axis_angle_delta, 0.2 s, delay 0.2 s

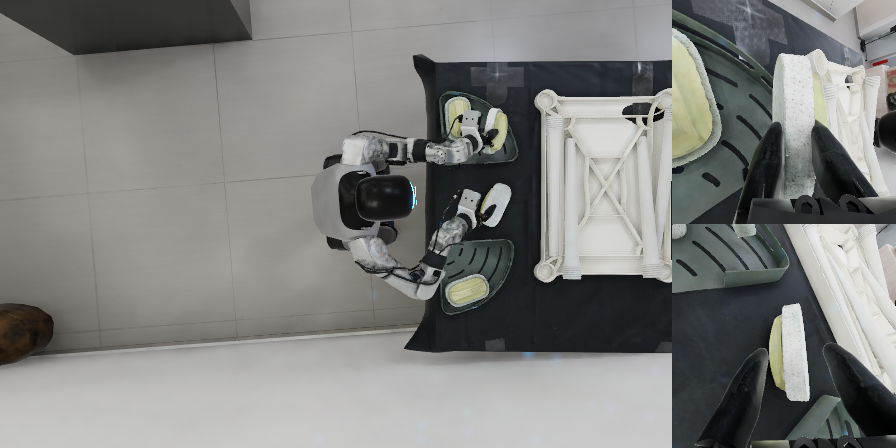R 362 -40 89, 67 40 -62, 74 -42 53, 52. L 397 175 106, 69 35 -64, 72 -22 66, 21. Camera -5 -26 1987, -4 -2 -100, 99 -9 -4

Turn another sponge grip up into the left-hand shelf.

right position: 0.0 0.1 0.2; rotation: 0.19 -0.81 0.55 0.3; gripper: 5.1
left position: 0.3 -0.2 0.6; rotation: 0.07 -0.81 0.58 2.7; gripper: 0.0
